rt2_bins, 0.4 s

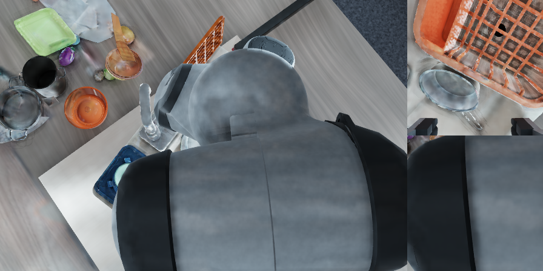R 232 -150 149, -13 30 -94, -71 -69 -12, 67. Camera 130 -9 1122, 14 -11 -98, -60 -80 0

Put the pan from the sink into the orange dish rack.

0 128 128 125 124 128 125 36
